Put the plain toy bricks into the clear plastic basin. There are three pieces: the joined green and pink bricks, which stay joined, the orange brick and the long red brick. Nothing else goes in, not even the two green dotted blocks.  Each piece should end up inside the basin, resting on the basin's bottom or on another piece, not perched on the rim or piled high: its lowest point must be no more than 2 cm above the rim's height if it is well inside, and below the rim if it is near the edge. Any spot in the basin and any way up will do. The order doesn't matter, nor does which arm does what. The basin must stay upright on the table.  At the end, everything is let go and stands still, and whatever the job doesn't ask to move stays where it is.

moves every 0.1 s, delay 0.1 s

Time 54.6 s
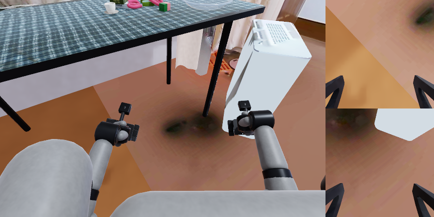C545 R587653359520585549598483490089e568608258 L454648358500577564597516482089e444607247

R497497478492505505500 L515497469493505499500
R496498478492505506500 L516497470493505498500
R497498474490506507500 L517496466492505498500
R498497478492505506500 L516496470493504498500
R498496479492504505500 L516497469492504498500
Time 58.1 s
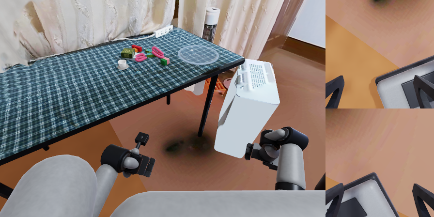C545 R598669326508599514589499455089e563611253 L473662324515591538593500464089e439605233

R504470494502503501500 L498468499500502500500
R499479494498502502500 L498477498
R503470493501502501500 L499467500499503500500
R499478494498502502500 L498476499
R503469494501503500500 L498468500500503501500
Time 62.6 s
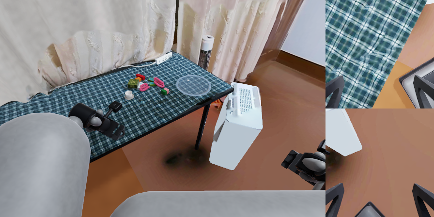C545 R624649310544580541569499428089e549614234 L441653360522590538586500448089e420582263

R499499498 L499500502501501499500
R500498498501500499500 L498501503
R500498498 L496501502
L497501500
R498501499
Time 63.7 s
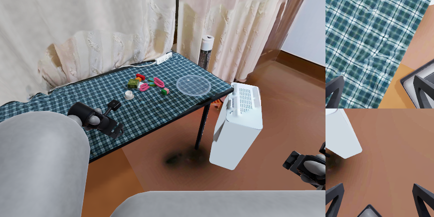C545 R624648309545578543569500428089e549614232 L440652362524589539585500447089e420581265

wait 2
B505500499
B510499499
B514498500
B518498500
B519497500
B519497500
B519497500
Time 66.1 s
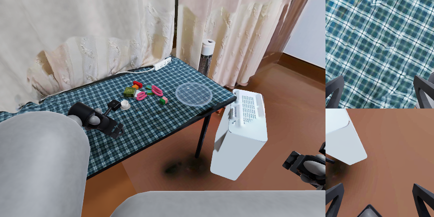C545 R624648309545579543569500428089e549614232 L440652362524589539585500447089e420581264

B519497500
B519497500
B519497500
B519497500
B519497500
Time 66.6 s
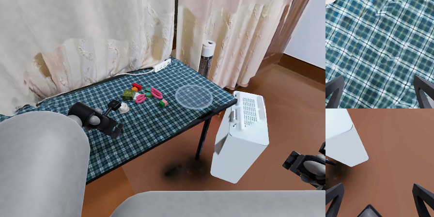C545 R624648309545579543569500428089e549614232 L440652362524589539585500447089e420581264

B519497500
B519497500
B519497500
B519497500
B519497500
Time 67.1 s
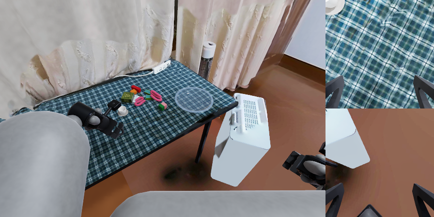C545 R624648309545579543569500428089e549614232 L440652362524589539585500447089e420581264

B519497500
B519497500
B519497500
B519497500
B519497500
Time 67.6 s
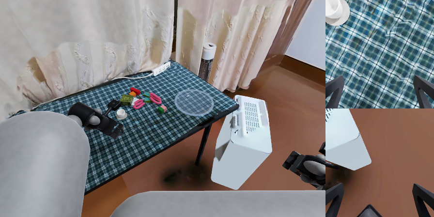C545 R624648309545579543569500428089e549614232 L440652362524589539585500447089e420581264

B519497500
B519497500
B519497500
B519497500
B519497500
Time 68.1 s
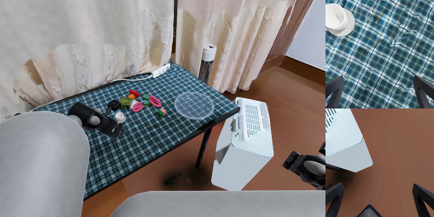C545 R624648309545579543569500428089e549614232 L440652362524589539585500447089e420581264

B519497500
B519497500
B519497500
B519497500
B519497500
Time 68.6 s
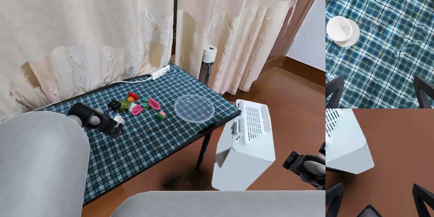C545 R624648309545579543569500428089e549614232 L440652362524589539585500447089e420581264

B519497500
B519497500
B519497500
B519497500
B519497500
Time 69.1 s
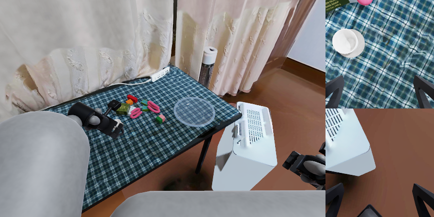C545 R624648309545579543569500428089e549614232 L440652362524589539585500447089e420581264

B519497500
B519497500
B519497500
B519497500
B519497500
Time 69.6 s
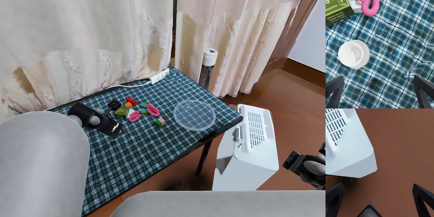C545 R624648309545579543569500428089e549614232 L440652362524589539585500447089e420581264

B519497500
B519497500
B519497500
B519497500
B519497500
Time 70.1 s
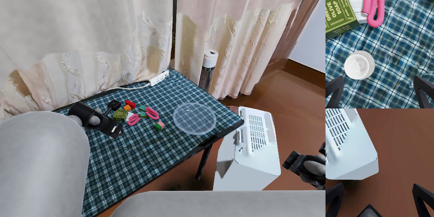C545 R624648309545579543569500428089e549614232 L440652362524589539585500447089e420581264

B519497500
B519497500
B519497500
B519497500
B519497500
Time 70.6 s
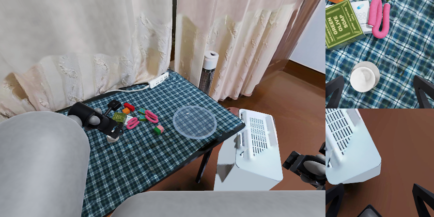C545 R624648309545579543569500428089e549614232 L440652362524589539585500447089e420581264

B519497500
B519497500
B519497500
B519497500
B519497500
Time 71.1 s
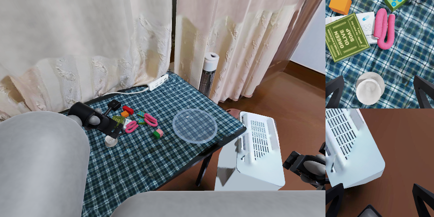C545 R624648309545579543569500428089e549614232 L440652362524589539585500447089e420581264

B519497500
B519497500
B519497500
B519497500
B519497500
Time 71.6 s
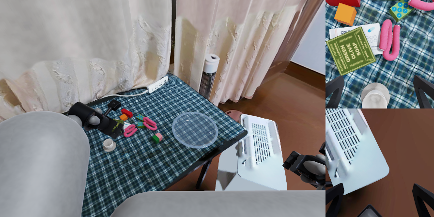C545 R624648309545579543569500428089e549614232 L440652362524589539585500447089e420581264

B519497500
B519497500
B519497500
B519497500
B519497500
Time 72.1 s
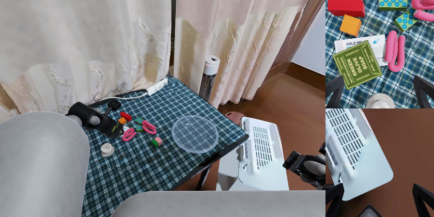C545 R624648309545579543569500428089e549614232 L440652362524589539585500447089e420581264

B519497500
B519497500
B519497500
B519497500
B519498500
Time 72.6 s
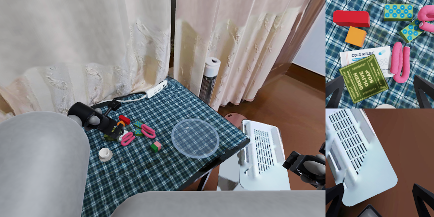C545 R624648309545579543569500428089e549614232 L440652362524589539585500447089e420581264

B519498500
B519497500
B519497500
B519497499
B519497500
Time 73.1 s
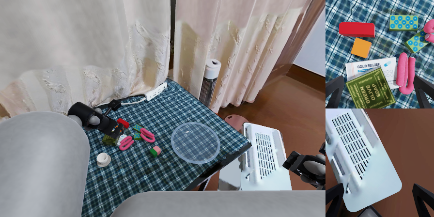C545 R624648309545579543569500428089e549614232 L440652362524589539585500447089e420581264

B519497500
B519497500
B519497500
B519497500
B519497500
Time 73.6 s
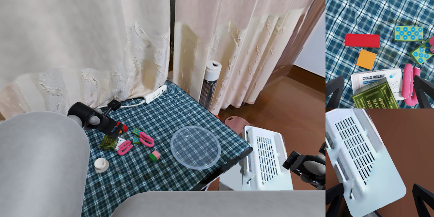C545 R624648309545579543569500428089e549614232 L440652362524589539585500447089e420581264

B519497500
B519497500
B519497500
B519497500
B519497500
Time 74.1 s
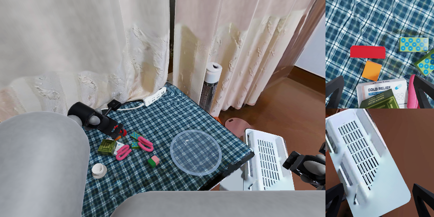C545 R624648309545579543569500428089e549614232 L440652362524589539585500447089e420581264

B519497500
B519497500
B514498500
B509498500
hold
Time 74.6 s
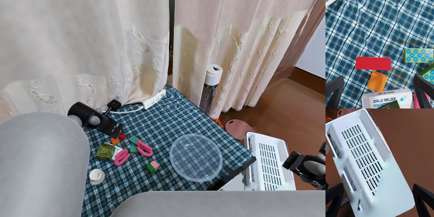C545 R624648309545579543569500428089e549614231 L440652362524589539585500447089e420581264

hold
hold
hold
L500510506498501501500
L500520511496503502500
L503513509497502501500
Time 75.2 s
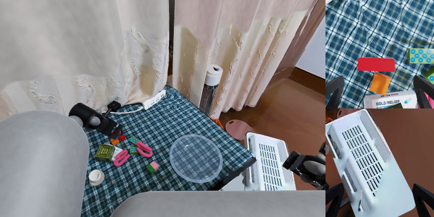C545 R624648309545579543569500428089e549614232 L439657362522590536585500447089e421582265

L504506512500502500500
L501510511500502501500
L501513506
L505511503
L504510501
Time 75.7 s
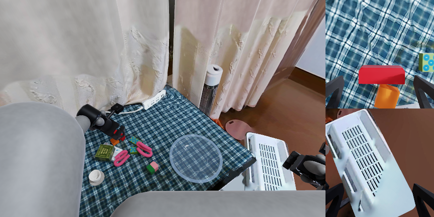C545 R624648309545579543569500428089e549614232 L439663366522591534584501445089e426582272

L502509500
L502505500
L502505499
L502506500
L502507500
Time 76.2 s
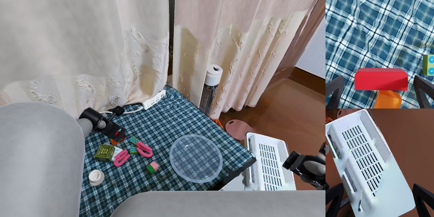C545 R624648309545579543569500428089e549614232 L439667366522591534584501445089e428584272

L502507500
L503505500
L503502500
L502500500
hold
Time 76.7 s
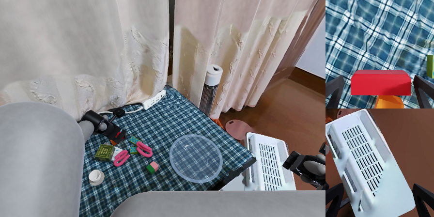C545 R624648309545579543569500428089e549614232 L440670366522591534584500445089e429585273

hold
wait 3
L501499500500501500460
L501499500500500500460
L500498501500500500460
L499499500500500500460
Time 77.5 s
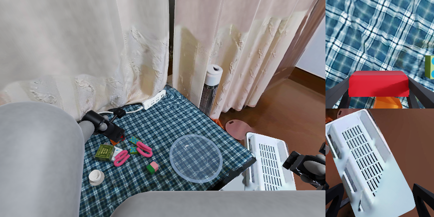C545 R624648309545579543569500428089e549614232 L440670366523591534583500444065e429585273

L499499500500500500460
L499499500500500500460
L499485500
L499472500
L502463500
